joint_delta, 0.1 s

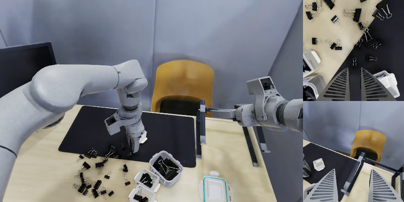R joints -49 -73 -14 -123 113 -64 -32, 595 -211 290, 70 32 -64, 42 -91 0, 88. L joints -17 9 129 -57 98 -59 36, 585 115 46, 2 -2 -100, 83 56 0, 28. Camera 20 12 800, 76 5 -65, 9 -100 3

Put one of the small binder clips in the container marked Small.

R500500500500500500500502 L504501501500502505499499
